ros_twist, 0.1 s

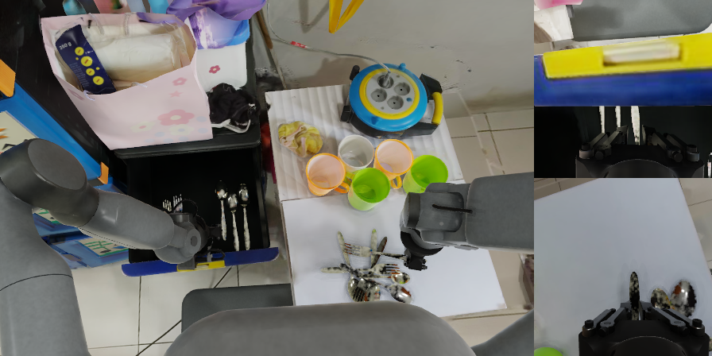R 252 -340 36, -4 -11 -99, -97 24 1, 13. L 395 104 -171, 27 -23 -94, 7 97 -22, 22. Camera 102 -17 976, 36 -2 -93, -6 -100 0

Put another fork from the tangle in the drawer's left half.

right_twist: {linear: {x: 0.017, y: 0.022, z: 0.056}, angular: {x: 0.00, y: 0.00, z: 0.00}}
right_gripper: {position: 0.000}
left_twist: {linear: {x: 0.000, y: 0.000, z: 0.000}, angular: {x: 0.00, y: 0.00, z: 0.00}}
left_gripper: {position: 0.023}
